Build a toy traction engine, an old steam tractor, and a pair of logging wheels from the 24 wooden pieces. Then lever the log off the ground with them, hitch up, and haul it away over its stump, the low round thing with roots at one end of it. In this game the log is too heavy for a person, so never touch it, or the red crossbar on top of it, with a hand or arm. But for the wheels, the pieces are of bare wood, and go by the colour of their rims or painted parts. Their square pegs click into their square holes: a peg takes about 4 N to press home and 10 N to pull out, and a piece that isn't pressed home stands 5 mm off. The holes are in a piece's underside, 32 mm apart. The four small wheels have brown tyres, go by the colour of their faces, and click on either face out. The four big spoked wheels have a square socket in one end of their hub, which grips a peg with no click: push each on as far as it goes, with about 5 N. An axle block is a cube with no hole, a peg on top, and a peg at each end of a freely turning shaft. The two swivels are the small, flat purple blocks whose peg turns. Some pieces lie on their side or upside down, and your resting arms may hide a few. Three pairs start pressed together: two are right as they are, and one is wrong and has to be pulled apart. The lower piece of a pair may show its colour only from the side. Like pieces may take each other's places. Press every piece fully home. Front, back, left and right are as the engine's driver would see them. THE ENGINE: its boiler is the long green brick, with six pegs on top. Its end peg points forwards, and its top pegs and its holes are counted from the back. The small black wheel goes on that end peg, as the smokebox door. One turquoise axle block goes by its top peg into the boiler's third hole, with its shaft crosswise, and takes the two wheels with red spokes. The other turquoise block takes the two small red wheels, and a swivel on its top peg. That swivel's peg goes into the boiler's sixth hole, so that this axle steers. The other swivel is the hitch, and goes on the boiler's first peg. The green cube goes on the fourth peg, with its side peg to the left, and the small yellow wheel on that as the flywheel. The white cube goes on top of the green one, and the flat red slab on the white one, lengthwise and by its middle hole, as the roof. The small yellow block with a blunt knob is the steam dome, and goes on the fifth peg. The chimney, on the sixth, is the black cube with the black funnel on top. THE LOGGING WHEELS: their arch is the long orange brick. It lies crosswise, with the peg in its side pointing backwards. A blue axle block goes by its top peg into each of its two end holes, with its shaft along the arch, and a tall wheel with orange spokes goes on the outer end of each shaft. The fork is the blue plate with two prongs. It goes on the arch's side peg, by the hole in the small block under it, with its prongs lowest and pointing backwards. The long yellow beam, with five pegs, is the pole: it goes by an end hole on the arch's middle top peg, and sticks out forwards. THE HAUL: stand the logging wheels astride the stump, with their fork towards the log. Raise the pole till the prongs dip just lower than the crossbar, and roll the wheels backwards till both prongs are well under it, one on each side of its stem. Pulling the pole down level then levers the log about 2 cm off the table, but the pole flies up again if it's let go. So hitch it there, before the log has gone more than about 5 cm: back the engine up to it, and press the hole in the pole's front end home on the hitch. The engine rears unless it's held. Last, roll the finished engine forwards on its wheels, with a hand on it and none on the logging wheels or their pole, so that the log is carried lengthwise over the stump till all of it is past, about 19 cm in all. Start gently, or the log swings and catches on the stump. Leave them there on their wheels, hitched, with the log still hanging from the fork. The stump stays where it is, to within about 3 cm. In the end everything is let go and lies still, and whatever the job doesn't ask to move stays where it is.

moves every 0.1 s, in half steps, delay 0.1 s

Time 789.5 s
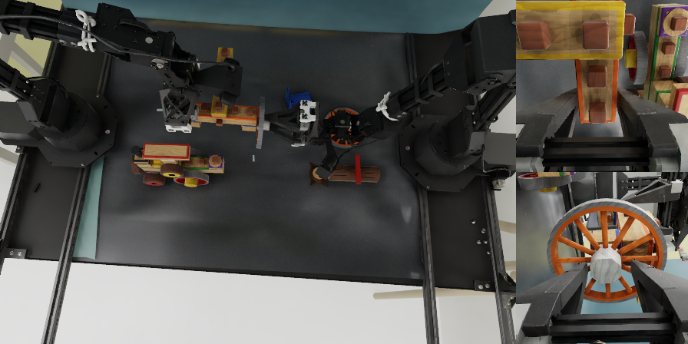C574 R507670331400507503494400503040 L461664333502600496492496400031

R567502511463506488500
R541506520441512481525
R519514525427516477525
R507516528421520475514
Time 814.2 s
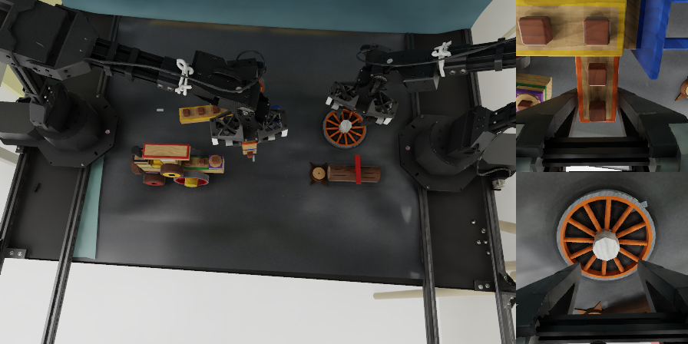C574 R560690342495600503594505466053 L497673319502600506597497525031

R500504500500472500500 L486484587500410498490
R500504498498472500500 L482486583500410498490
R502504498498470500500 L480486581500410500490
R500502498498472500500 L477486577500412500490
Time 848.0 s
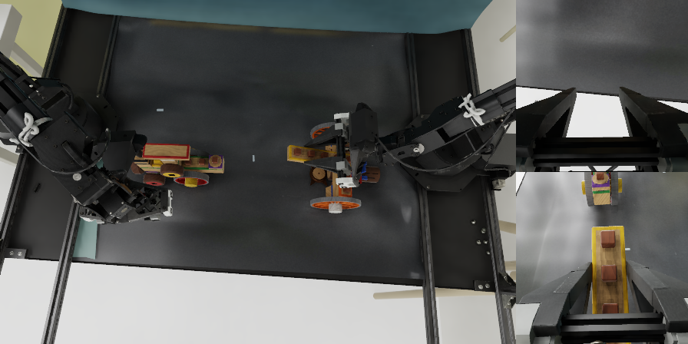C574 R526668310410543496498505600031 L444666274505600500600495505040

R488510499500500490490
R488510501500500490490
R490510500500500490490
R490508500500500492490
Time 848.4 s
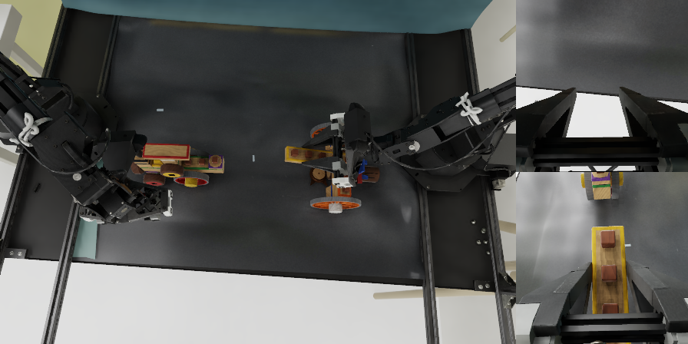C574 R525669310412548496498505600031 L444666274505600500600495505040

R490508500500500492490
R488506501500500494490
R490506500500502494490
R490506500500502494490
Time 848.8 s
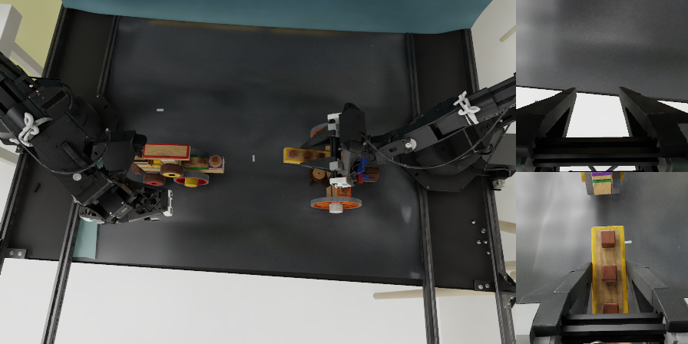C574 R524670310414551496498506600031 L444666274506600500600494505040

R490508500500500494490
R490504500
R492504498
R494504500
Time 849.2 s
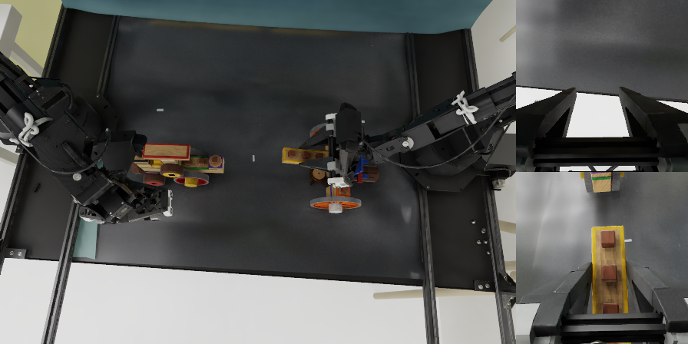C574 R524671310415552495498506600031 L444666273506600500600494505040

R494504500
R494504500
R496504500
hold
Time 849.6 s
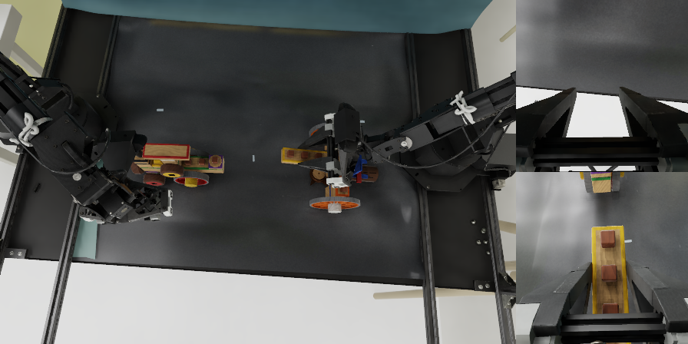C574 R523671310415553496498506600031 L444666273506600500600494505040

hold
hold
hold
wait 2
L500498504500520500515
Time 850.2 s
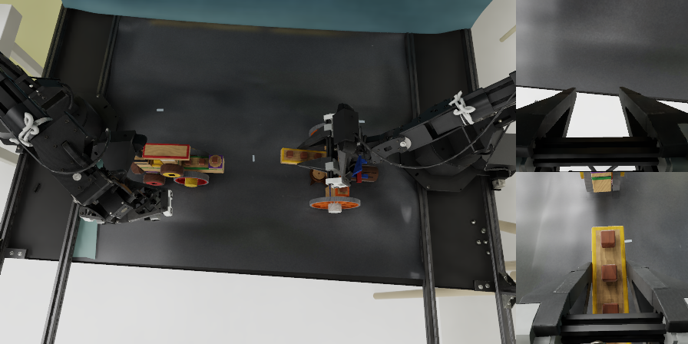C574 R523671310415553495498505600031 L444666273506600500600494505040

L502494508500538500515
L505490516500560500510
L509486522500572500500
L511480528500578498500
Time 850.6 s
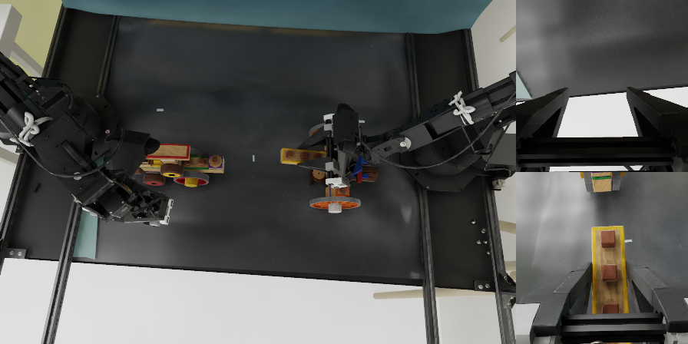C574 R523671310415553495498505600031 L442666275504600499595496469055

L513478527500580496500
L513476527500582496500
L513478527500582496500
L513476527500582496500
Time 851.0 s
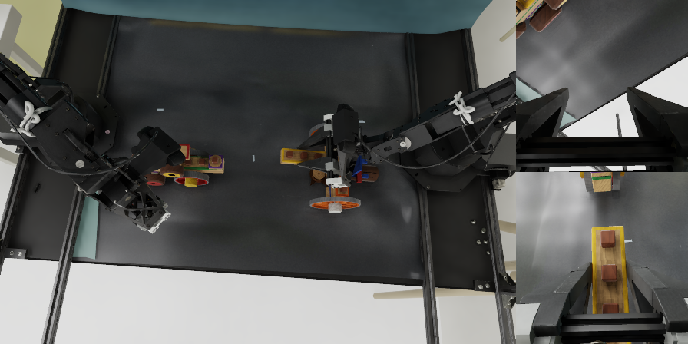C574 R523671310415553495498505600031 L441663281502600497565496424055

L513476527500582496500
L513478527500582496500
L513476529500580496500
L513476529500580496500
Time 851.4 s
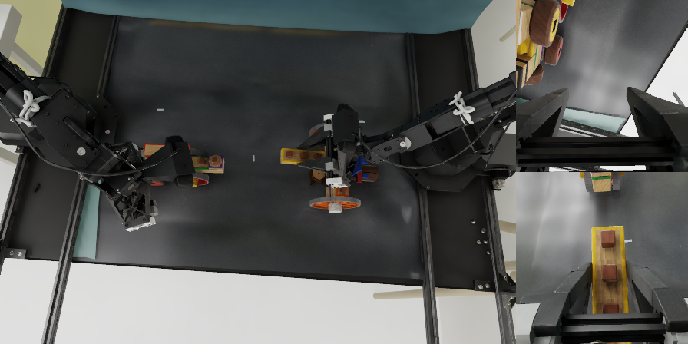C574 R523671310415553495498506600031 L442661287500600496515496401055

L513476529500582496500
L511476528498582496500
L513476527498582496500
L511478528498580496500
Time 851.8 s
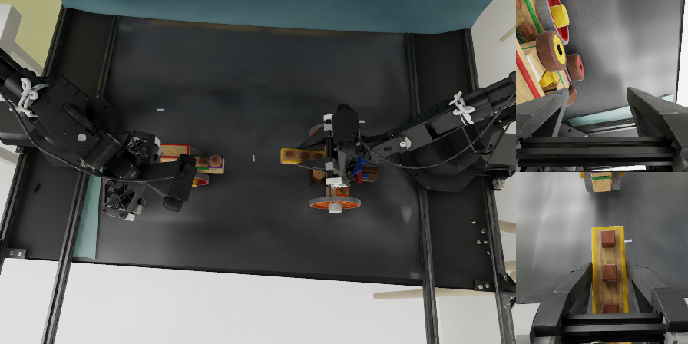C574 R523671310415553495498506600031 L443658294497600496461495408055

L509478526500580496500
L509478526500582496500
L511478526500582496500
L509476528498582496500
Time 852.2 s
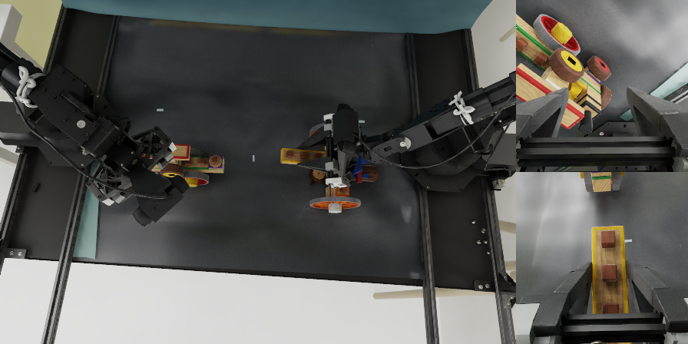C574 R523671310415553495498506600031 L446656299495600498418495442055

L509476526498580496500
L509478526498580496500
L507478526500582496500
L507478526500582496500
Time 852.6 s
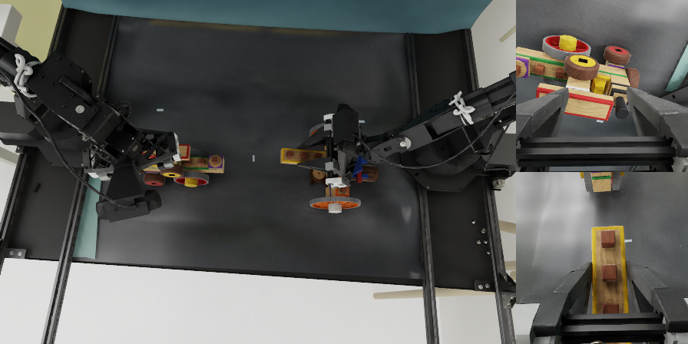C574 R523671310415553495498506600031 L449653303495600501400495494055

L507478526500580498500
L507480524498580498500
L505480526498582498500
L505480524498582496500
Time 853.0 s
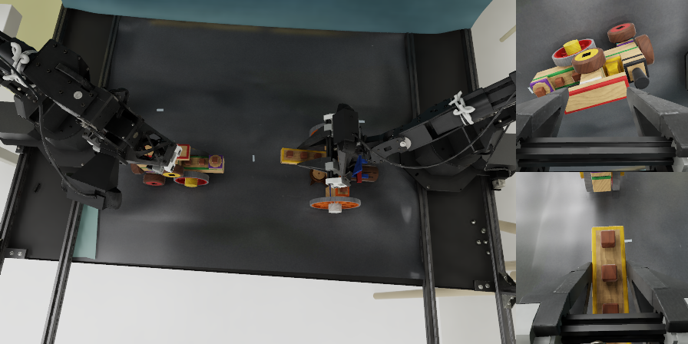C574 R523671310415553495498506600031 L452650306495600503412494548055

L503480522500582496500
L503480522500580498500
L503482524500580498500
L501482524500580498500
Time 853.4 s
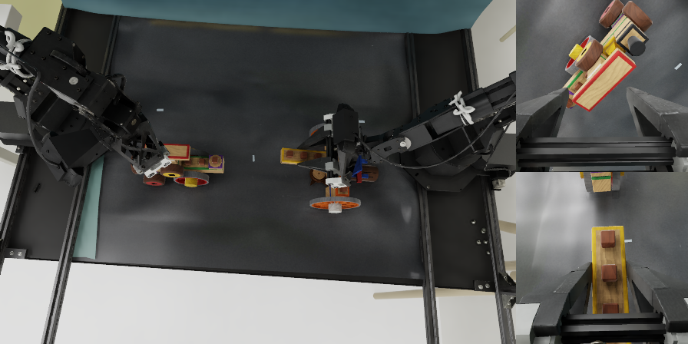C574 R523671310415553496498506600031 L454648308498600505450495587055

L501484524500582498500
L501508522500574500500
L503530520500564500500
L501552514500536500500
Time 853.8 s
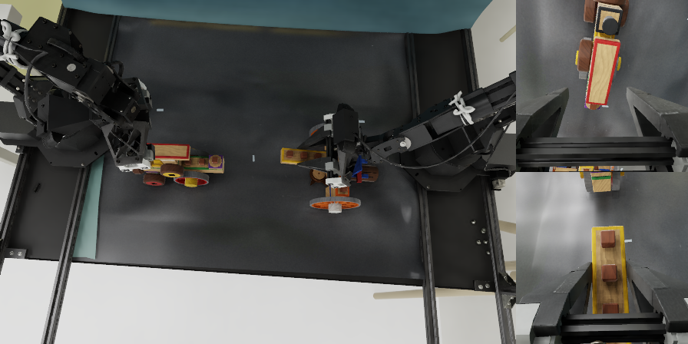C574 R523671310415553496498506600031 L454648308501600505498495600055

L496564510500512500500
L496544506
L496524506
L496510506
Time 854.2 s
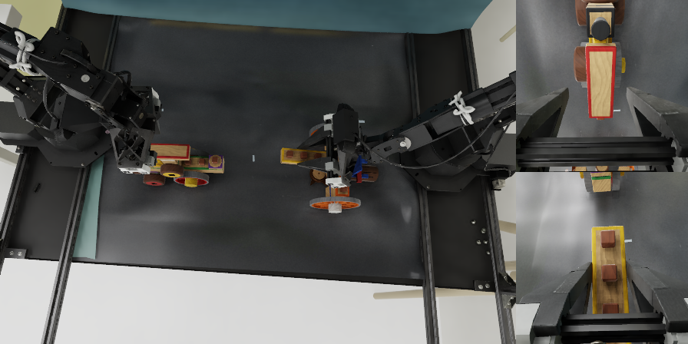C574 R523671310415553496498506600031 L454655308502600505504495600055

L496508506
L496506506
L496506506
L498504506
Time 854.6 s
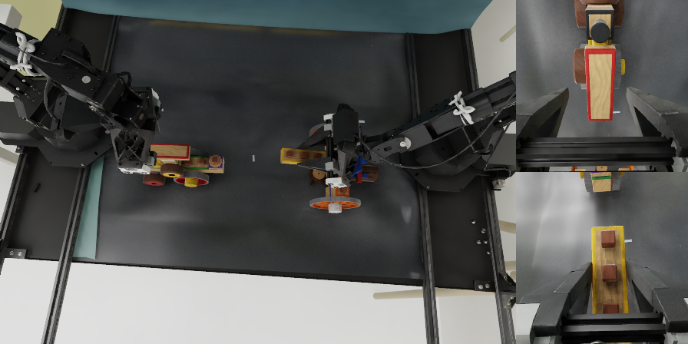C574 R523671310415553496498506600031 L454656309501600505504495600055

L500502506
hold
hold
hold
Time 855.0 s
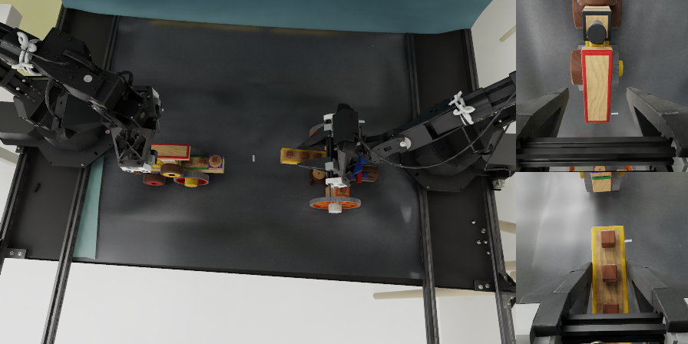C574 R523671310415553496498506600031 L454656309501600505503495600055

hold
L500528498500500502500
L498556498500502504500
L500560498
L500550500
L500530500
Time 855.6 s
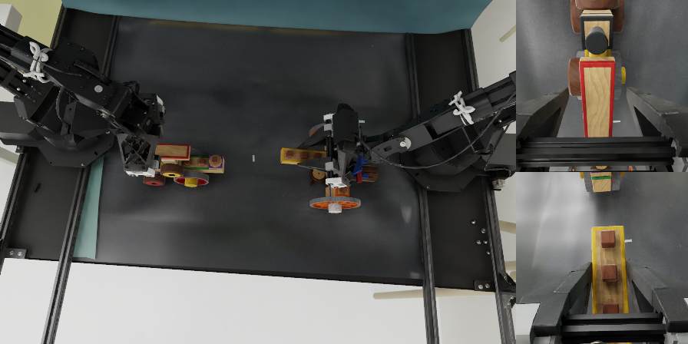C574 R523671310415553496498506600031 L454664309500600505504495600055

L500516500
L498508500
L498506500
L500506500500500502460
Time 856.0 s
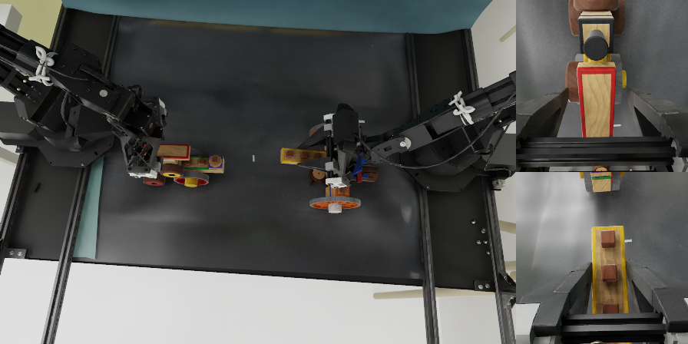C574 R523671310415553496498506600031 L454666309500600505504495600055

L500504500500500502460
L500502500500498500460
L500502498500500500471
L500502500500500500471
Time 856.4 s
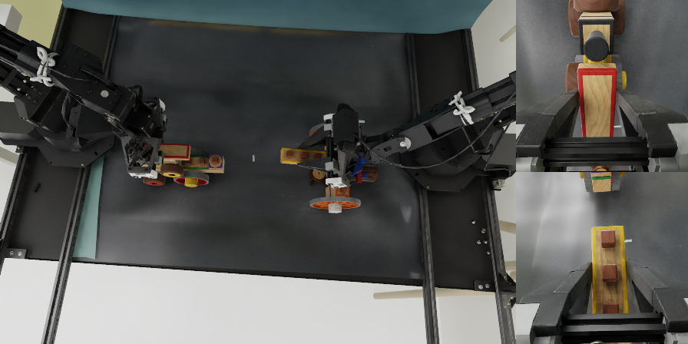C574 R523671310415553496498506600031 L454666309500600505504495600030

L500502500500500502471
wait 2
L500496500500498498490
L502492498
L508466500
L512436499
L556414502498502496490
L598408504498504494490
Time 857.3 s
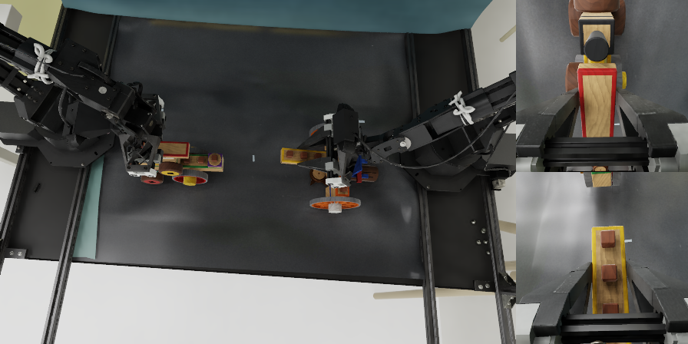C574 R523671310415553496498506600031 L456660309498600506505495600030

L619450513498502494490
L617492517
L577526513
L538540504
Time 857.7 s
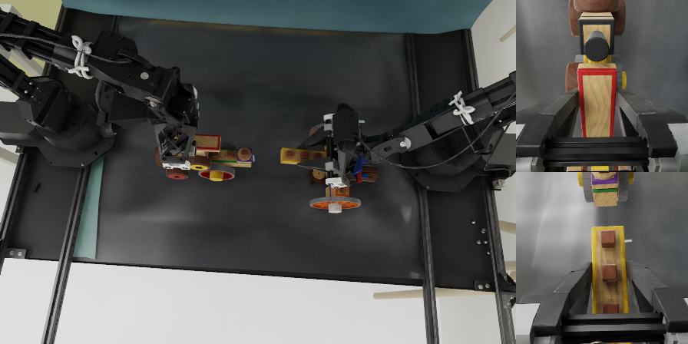C574 R523671310415553496498506600031 L474659312498600505505495600030

L514520497500502494490
L504504498
L502492498
L502490498
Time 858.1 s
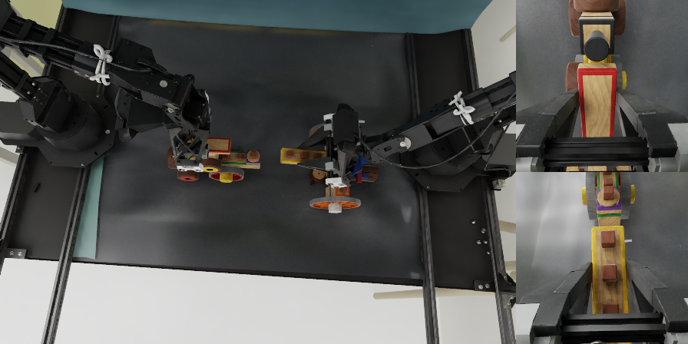C574 R523671310415553496498506600031 L476662312499600505505495600030

L500488498
L500488498
L502488498
L502488498
L502490496
L502490496
L502492498
L502494500
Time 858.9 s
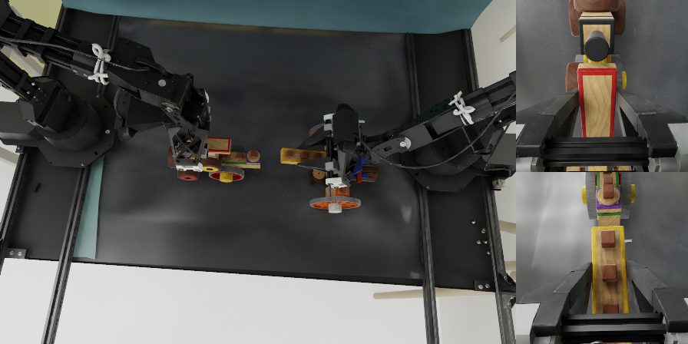C574 R523671310415553496498506600031 L476662312500600505506495600030

hold
hold
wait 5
L498516500
L496530498
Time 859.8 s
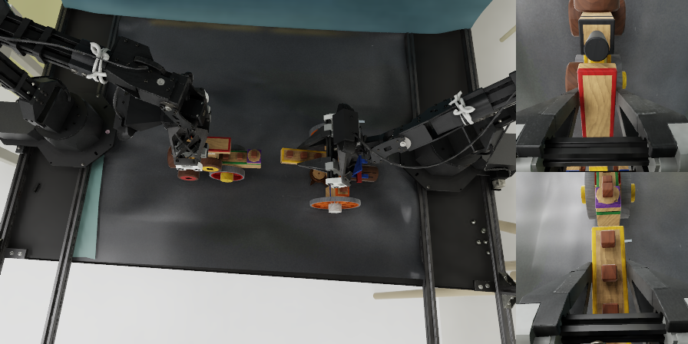C574 R523671310415553496498506600031 L476661312501600505506495600030

L494534500
L492532500
L494522502
L494516502
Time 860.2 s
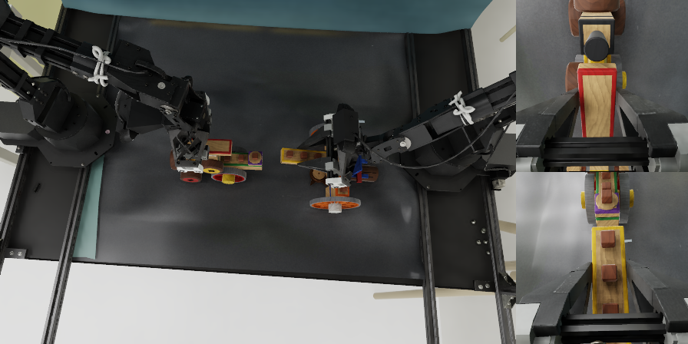C574 R523671310415553496498506600031 L476664311502600504506496600030

L512512501
L530510499
L542510498
L544510502
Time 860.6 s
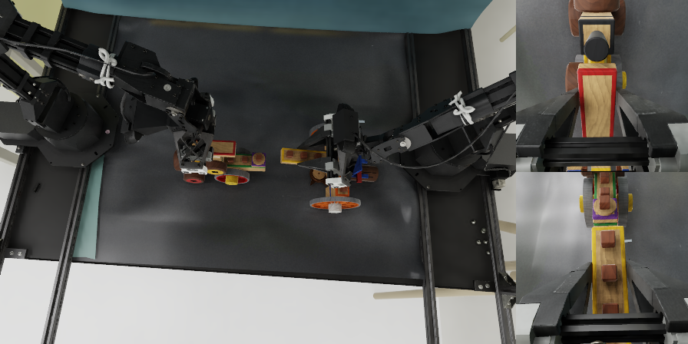C574 R523671310415553496498506600031 L480664310502600504507496600030

L542510506
L544510508
L544512508
L544512508
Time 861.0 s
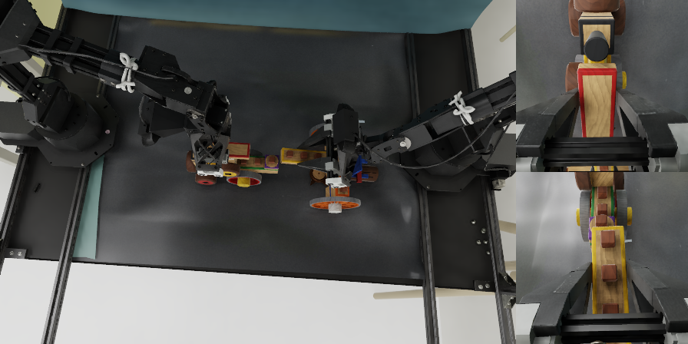C574 R523671310415553496498506600031 L488664309502600504507496600030

L542514508
L540516510
L523518511500496504490
L506518510502496506490
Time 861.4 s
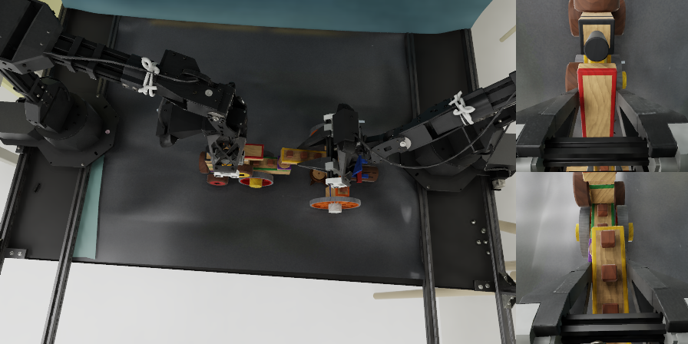C574 R523671310415553496498506600031 L494665309502600504507496600030

L500516510502498506490
L500512508
L502508508
L502508508
